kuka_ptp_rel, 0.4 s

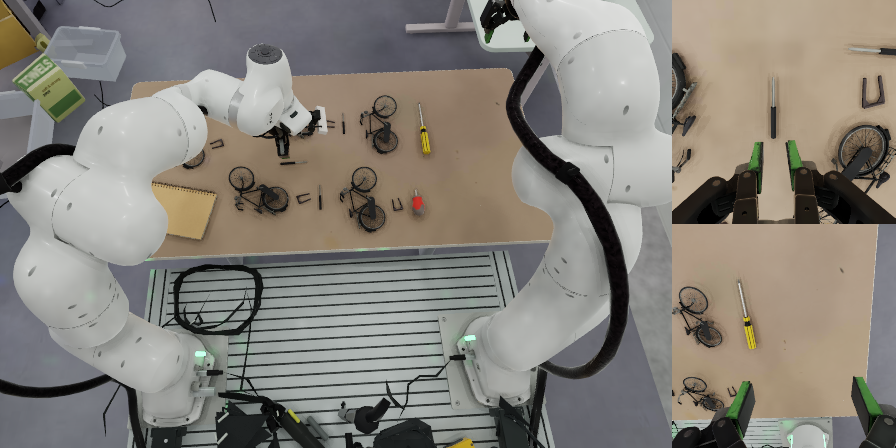R joints 28 16 -35 -79 9 92 -4, 628 -430 313, 1 0 -100, -2 -100 0, 81. L joints -28 13 -1 -115 1 129 57, 516 114 67, 0 0 -100, -100 -5 0, 19. Camera -143 4 1028, 41 -2 -91, -5 -100 0

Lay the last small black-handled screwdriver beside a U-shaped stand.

L: PTP_REL {A1 -0.05, A2 0.26, A3 0.12, A4 0.04, A5 -0.03, A6 0.21, A7 0.06}
L: GRIP(19.0)
